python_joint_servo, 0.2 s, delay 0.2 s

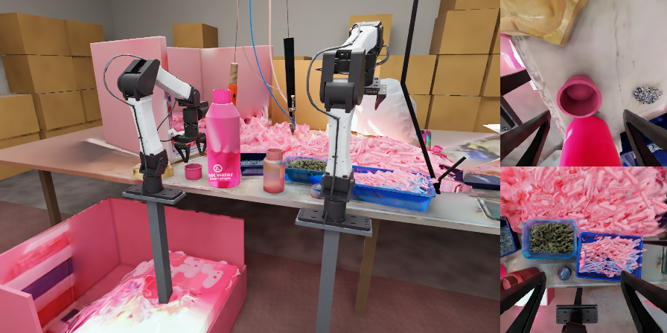R joints -13 77 99 -84 -7 -11, 274 -351 320, 47 1 -88, -1 -100 -2, 98. L joints -10 80 54 -62 0 -89, 226 270 93, 3 0 -100, 98 -19 3, 98. Camera -813 -326 447, 90 30 -32, 32 -95 0
right.servo_j([-0.227, 1.343, 1.723, -1.472, -0.121, -0.187])
right.gripper.move(0.098)
left.servo_j([-0.169, 1.403, 0.940, -1.076, -0.004, -1.553])
left.gripper.move(0.098)

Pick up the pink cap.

left.servo_j([-0.177, 1.422, 0.891, -1.039, 0.001, -1.579])
